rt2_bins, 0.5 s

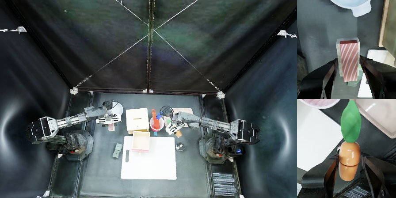R 84 -181 176, -1 -3 -100, 65 -76 1, 35. L 115 237 129, -1 0 -100, 11 -99 0, 36. Camera -214 10 1241, 43 -1 -90, 2 -100 2

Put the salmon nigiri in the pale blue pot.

0 169 109 122 128 128 129 255 176 127 128 128 128 147 255
